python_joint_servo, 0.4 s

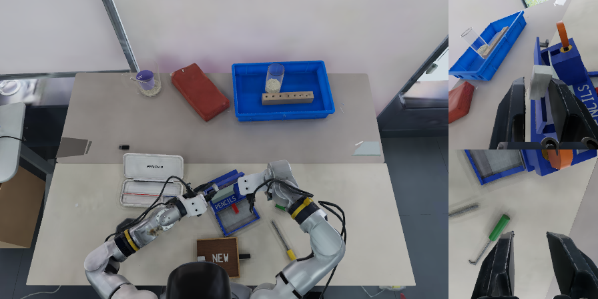R joints -108 -74 95 0 23 26 76, 309 -188 158, 11 3 -99, 99 10 11, 26. L joints -50 51 -52 -19 -33 14 -6, 320 -34 153, 53 -82 -21, -78 -38 -49, 18. Camera 36 -45 1039, 42 -3 -91, -7 -100 0
right.servo_j([-1.879, -1.288, 1.667, -0.008, 0.409, 0.457, 1.326])
right.gripper.move(0.026)
left.servo_j([-0.871, 0.891, -0.911, -0.333, -0.581, 0.245, -0.100])
left.gripper.move(0.018)

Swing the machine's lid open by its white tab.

right.servo_j([-1.677, -1.411, 1.633, -0.429, 0.686, 1.186, 0.613])
left.servo_j([-0.833, 0.780, -0.684, -0.109, -1.191, 0.408, -0.152])
left.gripper.move(0.017)
